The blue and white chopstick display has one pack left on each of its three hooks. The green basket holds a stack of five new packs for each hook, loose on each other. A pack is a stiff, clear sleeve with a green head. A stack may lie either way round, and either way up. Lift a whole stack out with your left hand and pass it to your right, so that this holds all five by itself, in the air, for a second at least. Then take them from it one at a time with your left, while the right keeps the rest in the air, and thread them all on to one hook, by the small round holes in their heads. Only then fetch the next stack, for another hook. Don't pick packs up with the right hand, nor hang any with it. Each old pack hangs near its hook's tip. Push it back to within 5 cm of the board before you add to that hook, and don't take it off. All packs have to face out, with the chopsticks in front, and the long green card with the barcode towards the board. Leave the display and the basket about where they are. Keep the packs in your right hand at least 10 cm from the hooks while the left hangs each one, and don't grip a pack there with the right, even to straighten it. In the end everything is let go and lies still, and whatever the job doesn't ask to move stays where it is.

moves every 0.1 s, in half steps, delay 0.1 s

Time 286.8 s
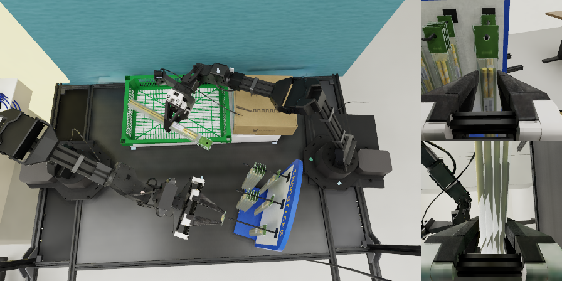C571 R463702329456516412511599513021 L512685261596498471471503404021

L512504495
L514504497
L514504495
L512504495
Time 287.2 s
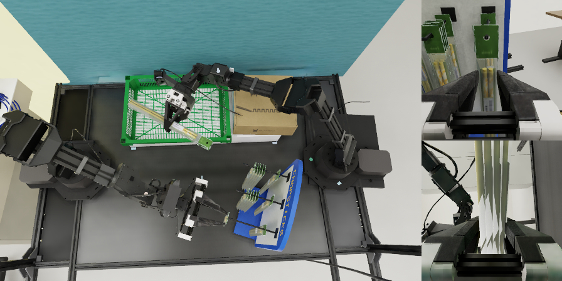C571 R463702329456516412511599513021 L515686261596499471471503404021

L510504495
L506500496
L502494498
L500496498
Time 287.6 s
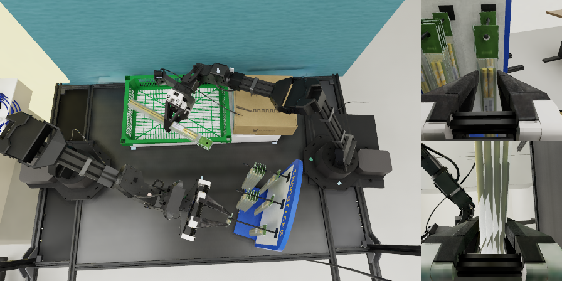C571 R463702329456516412511599513021 L516686260596499471471503404021

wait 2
L506502498
L512506497
L520504495
L526502494
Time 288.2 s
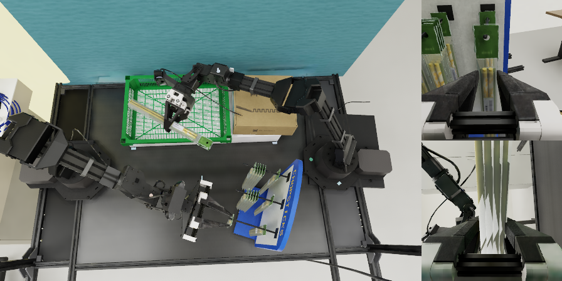C571 R463702329456516412511599513021 L518687260596498471471503404021

L526498494
L526500494
L516500495500500500514
L508500498500500500512
